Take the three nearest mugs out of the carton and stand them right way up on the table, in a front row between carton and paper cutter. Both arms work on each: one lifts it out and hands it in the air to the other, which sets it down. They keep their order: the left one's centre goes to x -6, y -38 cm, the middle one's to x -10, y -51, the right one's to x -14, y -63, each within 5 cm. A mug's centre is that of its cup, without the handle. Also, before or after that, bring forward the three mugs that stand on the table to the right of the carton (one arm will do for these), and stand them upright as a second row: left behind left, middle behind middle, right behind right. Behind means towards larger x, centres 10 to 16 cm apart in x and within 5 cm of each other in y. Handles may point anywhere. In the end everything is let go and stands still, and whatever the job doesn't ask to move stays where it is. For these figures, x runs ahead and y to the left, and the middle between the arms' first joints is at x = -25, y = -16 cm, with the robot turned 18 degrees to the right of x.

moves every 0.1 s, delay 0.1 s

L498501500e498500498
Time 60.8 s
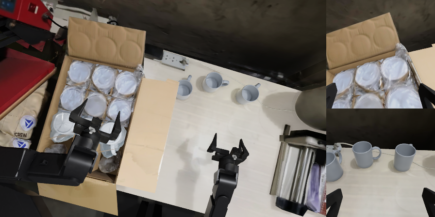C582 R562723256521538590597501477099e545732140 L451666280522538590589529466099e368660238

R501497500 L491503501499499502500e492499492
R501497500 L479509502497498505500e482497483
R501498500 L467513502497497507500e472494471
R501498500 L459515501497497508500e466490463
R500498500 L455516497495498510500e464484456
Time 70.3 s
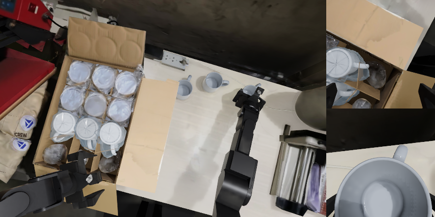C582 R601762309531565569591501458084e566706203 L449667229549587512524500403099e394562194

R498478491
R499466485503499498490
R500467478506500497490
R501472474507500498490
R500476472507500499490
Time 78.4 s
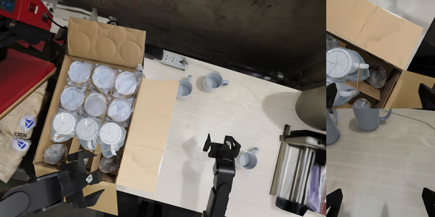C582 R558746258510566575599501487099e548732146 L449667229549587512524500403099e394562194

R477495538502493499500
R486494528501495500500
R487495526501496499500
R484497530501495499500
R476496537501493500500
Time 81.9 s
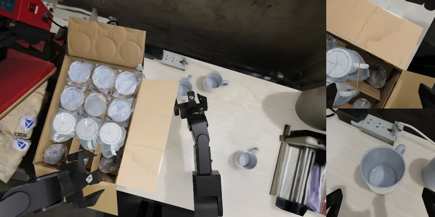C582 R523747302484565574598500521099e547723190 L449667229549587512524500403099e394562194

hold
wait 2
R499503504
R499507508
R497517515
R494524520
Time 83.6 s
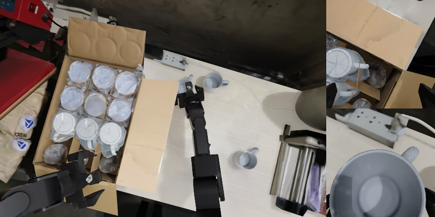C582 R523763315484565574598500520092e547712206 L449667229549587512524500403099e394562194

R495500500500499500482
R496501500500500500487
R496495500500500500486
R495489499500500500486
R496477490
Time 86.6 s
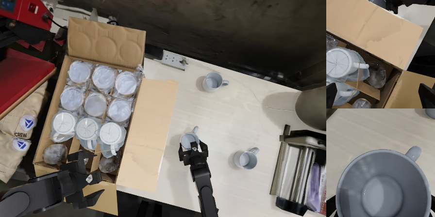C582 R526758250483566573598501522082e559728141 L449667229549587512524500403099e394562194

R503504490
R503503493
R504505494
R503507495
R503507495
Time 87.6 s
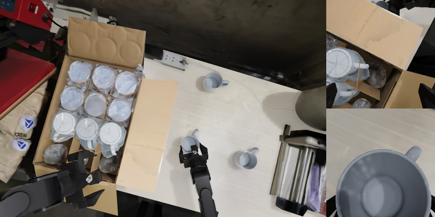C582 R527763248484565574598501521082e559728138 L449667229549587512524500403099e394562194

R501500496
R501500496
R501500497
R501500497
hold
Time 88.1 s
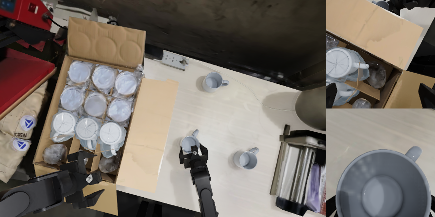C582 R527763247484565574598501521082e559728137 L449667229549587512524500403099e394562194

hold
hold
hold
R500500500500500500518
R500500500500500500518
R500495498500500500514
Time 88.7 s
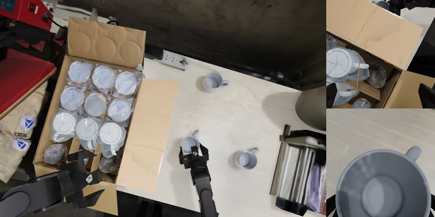C582 R527763247484565574598500521091e559728137 L449667229549587512524500403099e394562194

R500490496
R501478492
R502469488
R503460489
R503457490
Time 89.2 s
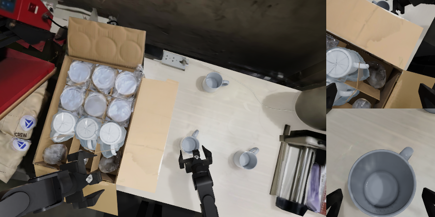C582 R529755242484567573598500521098e561727134 L449667229549587512524500403099e394562194

R505468511503502502460
R507481529504503502460
R508490538503503501460
R509495543502503501468
R507501542501503502484
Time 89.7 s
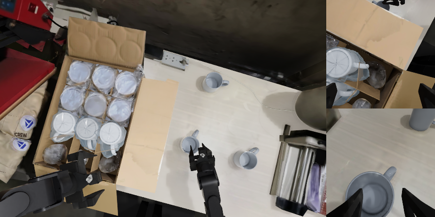C582 R533743251487563577598499518036e563727140 L449667229549587512524500403099e394562194

R508504542501504501500
R507503543501504502500
R506503543501503502500
R508502544501503501500
R508502543501503501500
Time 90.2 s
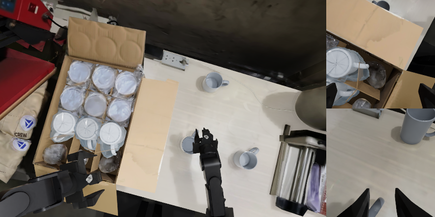C582 R538744268491562578599498513031e562727156 L449667229549587512524500403099e394562194

R507502543501504502500
R507502543501504502500
R506502543501503501500
R507502543501503501500
R507502543500503501500
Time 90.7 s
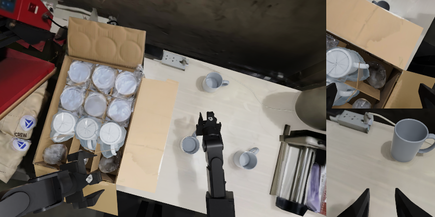C582 R543745287495559581600499507031e561725172 L449667229549587512524500403099e394562194

R506502542500503501500
R506501542501503501500
R505502538
R502502527499502501500
R501500523
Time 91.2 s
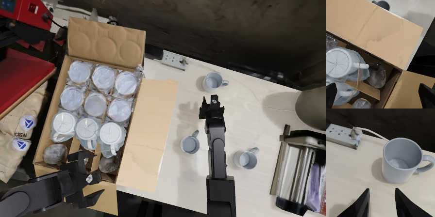C582 R548745303498558582600499503031e560720186 L449667229549587512524500403099e394562194

R498501522500501501500
R500498523
R498497521501501501500
R498497517
R496499514
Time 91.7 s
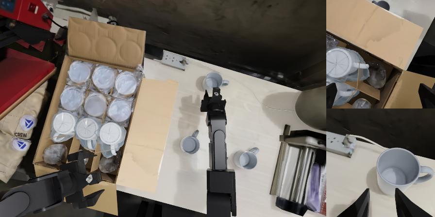C582 R550746309499557582600500501031e559717192 L449667229549587512524500403099e394562194

R496497511
R496495512
R496495514501500500500
R496495516
R495495514
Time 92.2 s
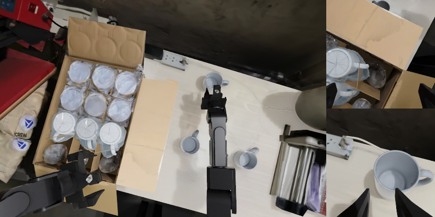C582 R551747312500557582600499500031e559716195 L449667229549587512524500403099e394562194

R494495510
R494496507
R493496507
R493496507
R493496507
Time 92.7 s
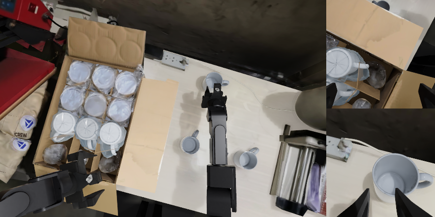C582 R551747313500557582600499500031e559715196 L449667229549587512524500403099e394562194

R495495506
R498497503
hold
hold
hold
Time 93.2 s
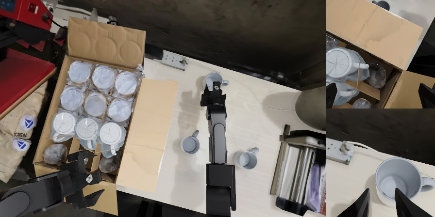C582 R550746315500557582600500500031e558714198 L449667229549587512524500403099e394562194

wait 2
R498502503
R497505506
R495512512
R495518516
R498522515
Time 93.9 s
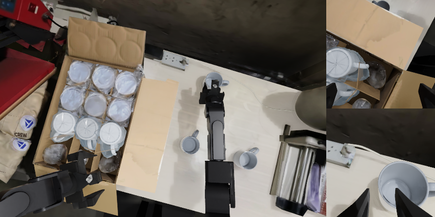C582 R548748320500555584600500500031e557711202 L449667229549587512524500403099e394562194

R501524512
R504522508 Le506497501
R503520506497501500500 Le507497501
R501514504
R501512503
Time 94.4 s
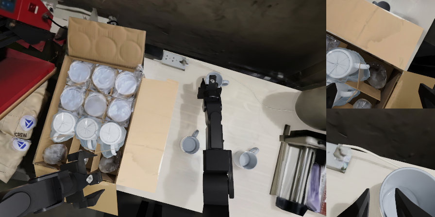C582 R548755326500555583600501500031e554705211 L449667230548587513524501403099e395561193

R501512499
R502511496497501499500
R501510494498501500469
R500510494498500500469
R499508495498500500484 Le508497501
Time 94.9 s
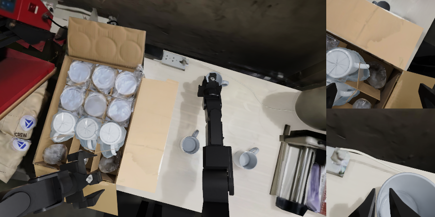C582 R548755327501555584600500499011e553702214 L449667230549587512524501403099e396561193

R500508495498500500490 Le508497501
R500508495498500500490
R500508495498500500490
R500503495
R500497495
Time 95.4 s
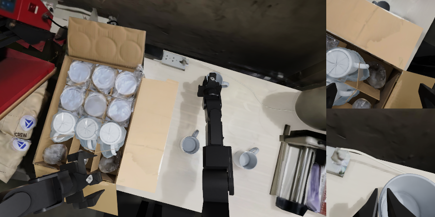C582 R548755327501555583600500499011e554703213 L449667229548587512524500403099e397560193

R501485487500499500490
R501475480501498500491
R506475486505499500491 Le508497501
R509476485506498500491 Le508497501
R507478476505496500491
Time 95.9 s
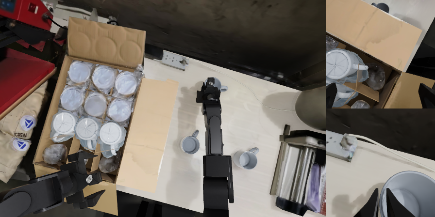C582 R546753318497561579600501503009e556711203 L449667229549586512524500403099e398560194

R508480467506496500491
R508489476504498500491
R507487478504497500491 L498501502500500500500
R506480475505496500491 L495502505499500502500
R509479468506496499491 L494502508499500502500e508498504
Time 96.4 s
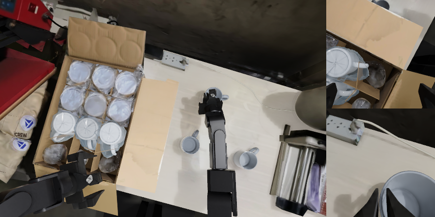C582 R546751304490560580599501511009e561718189 L448668229548587510523499403099e400560194

R510488476504498500491 L496500510
R507490475503498500491 L489502514500499505500
R505484472504497500491 L483504518499499508500
R508480466506496499491 L480505525500498509500
R509487475504498499491 L487502519501499505500
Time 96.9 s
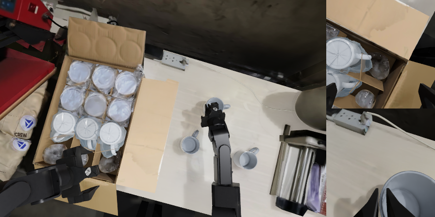C582 R547750289485559579598501517009e566722175 L443670234539592508523498403099e402560198

R507489475503497500491 L484503520500499506500
R505485472503496500491 L477505524499500510500
R509483465504496499491 L472507531499499511500
R509488474503498499491 L482503524501499507500
R506489475503497499491 L482503524501499507500
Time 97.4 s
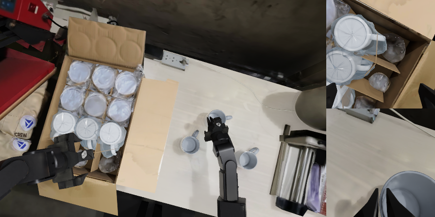C582 R549752274481560577597502523009e571722160 L433673243527596505523499403099e406561205

R504485472504496500491 L477505524499500510500
R507483464505496499491 L472507531499499512500
R508490473503498499491 L482503523500499507500
R504489475503497499491 L482502523501499507500
R503484472504495500491 L477504525499500510500
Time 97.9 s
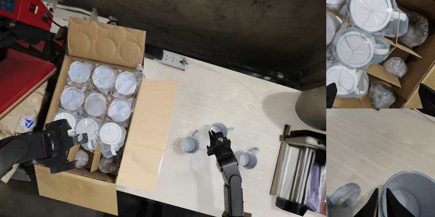C582 R549752262476560576596502528009e575721148 L424676251513599502522499403099e409563213

R507483464504495499491 L472507530499499512500
R508491473502498498491 L481503524501499508500
R503490475503497499491 L483504521500499507500
R501485472504495500491 L480509522499500510500
R505487466503495499491 L477512525499500512500
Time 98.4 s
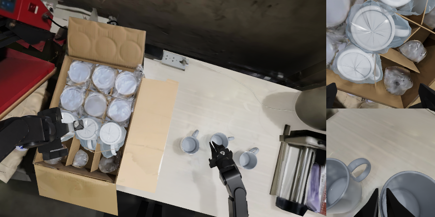C582 R550750247469558576593502536009e579717136 L412681261495600497523499403099e414568222

R506493473502497499491 L485507518500500508500
R503497485502498500491 L491506514500500507500
R500498491503498500491 L493509511500501507500
R503502491503499499491 L494511509499501506500
R505507489 L496507507500500504500
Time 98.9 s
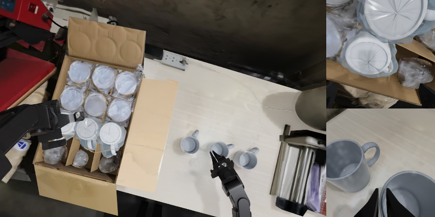C582 R550752239466556576592502540009e582713128 L407687265483598494523498403099e420573231

R506508490 L497504509501500504500
R506504493500499498491 L499503507500500503500
R506504495 L500505506500500503500e501505506
R505505496 L500505505e499504505
R504508496 L503506504501500500500
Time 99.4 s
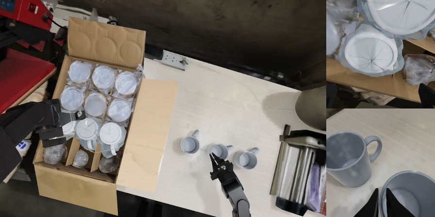C582 R550754237466556576591501541009e582713126 L404689266476597493522499402099e422576235

R505510496 L501506503500500501500
R504509495 L502504502
R504510495 L503501503
R504509495 L503499504
R505509495 L503498504
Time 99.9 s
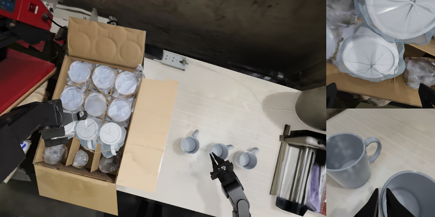C582 R550754237465554577591500541009e582713126 L404691266475596493522498402099e422577236

R505509495 L503498504
R504509495 L502499503
R504509495 L502499502
R504509495
R504509495
R504509495
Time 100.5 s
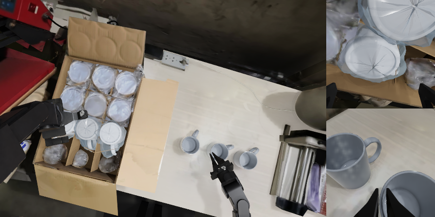C582 R550754237465554577591500541009e582713126 L405691267475597493522499402099e422577237

R504509495
R504509495
R504509495
R504508495498501500523 L499503502
R504508495498501500523 L499507503
R504508494497501499519 L498515503
R503508494497501499500 L497521502
R504504494 L497522500
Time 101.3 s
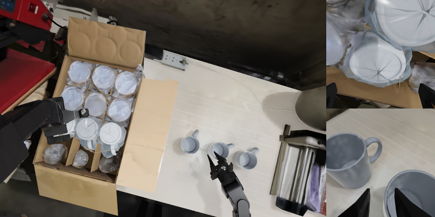C582 R550754237465554577591500541030e582713126 L405695269474597495522500402099e423580239

R504500493 L497520499
R505489490 L497518497
R506479488 L497517496
R505466488 L496515496
R501454491503498500500 L496513496
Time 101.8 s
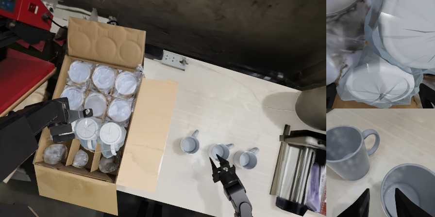C582 R553752233467559573592503539031e584710123 L406702270474596495522500402099e424584243

R499457496505498500500 L496510496
R497459496505496501540 L497509496
R494457495504495503540 L497509495
R497459497505495501540 L497509495
R492460501506491504535 L497509495498499499469
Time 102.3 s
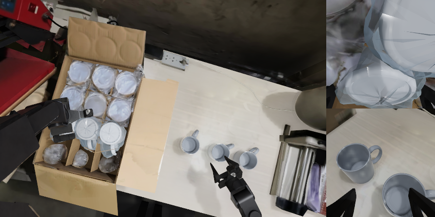C582 R554735232462555574590504543077e589704121 L405702270474596495522501402099e424585244

R487461503506488507523 L497509495498499499469
R490458509508487505509 L496507496499499499484
R490457512509487506500 L495503497499500499488e488502500
R489461510507488507500 L497500497499499499488e490500498
R491465509506488507500 L497498497500499499488
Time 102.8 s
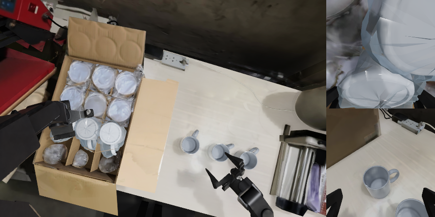C582 R547719233438542567577513563099e596699127 L405703270474596494522500402081e423585244

R491465509506488507500 L497489497
R493465510506488506500 L497481496
R491466510506488506500 L498464500
R492467510506488507500 L497455501
R491467508506488507500 L498451502
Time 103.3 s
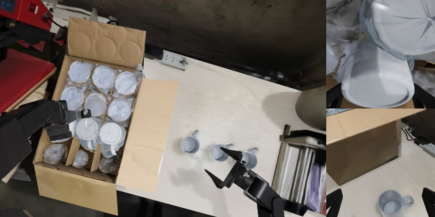C582 R540703236419525553557517580099e601696138 L405693268475597492521498402081e422579238

R493469509505490506500 L498449505
R494475506504492504500 L499457507503500501490
R497483504503495502500 L498468509504499501490e496485480
R497488501503497502500 L497477505e494490486
R497488501503497502500 L500482504
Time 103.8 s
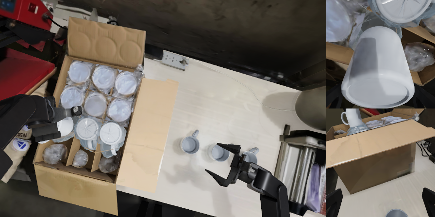C582 R538695239412518544547517587099e603695147 L404677268474596492522498402081e421571229

R497488501503497502500 L500484504
R498488502503498501500 L499485504
R498489501 L499486504
R497489500502498502500 L499486504
R496488500502497502500 L499486503e493494490
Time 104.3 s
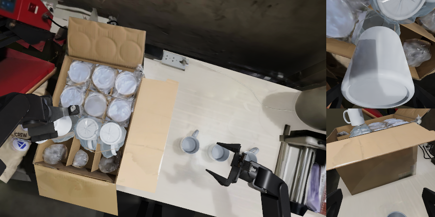C582 R538694239410516542544517588099e603694149 L405673268475597492522498402081e421569226

R497489501502498501500 L499486504e492494490
R498490501503499501500 L501489505503500499490
R498492500 L499493503
R498492500 L498495502
R498492500 L498495502
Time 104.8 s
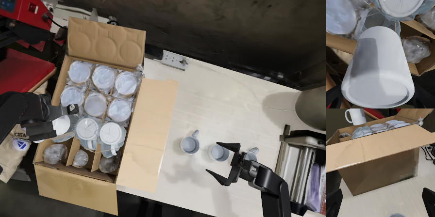C582 R538693239410515541543518589099e603694150 L405670269473596493522499402081e420568224

R498492500 L498495502
R498493499 L498495502
R498494499 L499496502
R499495499 L499498501
R499497500
R499498500
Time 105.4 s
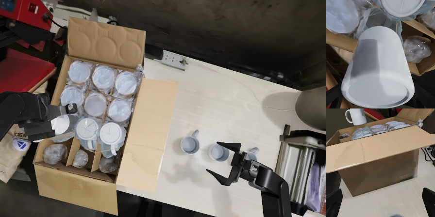C582 R538692240410515541543517589099e603694150 L405669269474596494522500402081e419567223

hold
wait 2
R498498500 L503499499500500498490
R497496500500498500500 L507499497500500496490
R494493500501497501500 L517497495501501491490
R493493501501497501500 L525496491502502486490
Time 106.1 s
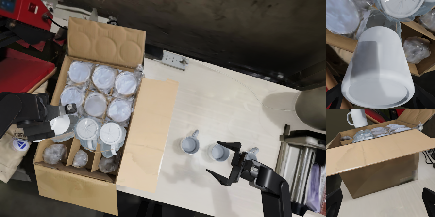C582 R537689240409513540542516590099e603694152 L407668269479598496522500402081e416566221

R488492500500495503500 L532495485502503483490
R486488501501493503500 L536496480500503481490
R483484503502492504500 L540496479500503480490
R483483505502492505500 L539496480500503481490
R482483505502492505500 L538496479500504481490
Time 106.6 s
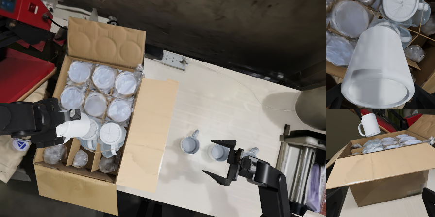C582 R530680240404504529529514595099e603694160 L423664264512599501518499402081e406565213

R482482506501492505500 L538496479501504480490
R483483507501492504500 L538495478501504480490
R483483508501492504500 L539495477500504480490
R483483508501492505500 L540495478500504480490
R482483508501492505500 L539494477500504480490
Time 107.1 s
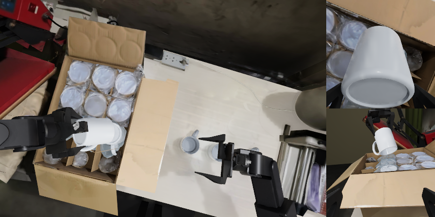C582 R520667242401493513512511599099e599694174 L441661258545589505514499401081e394567208

R480485508501493504500 L539494477500504480490
R477486507501493504500 L539493476500505481490
R476489505500494504500 L538494475500505481490
R475493505500495503500 L538496475499505481490
R485499504 L523503479497504489490
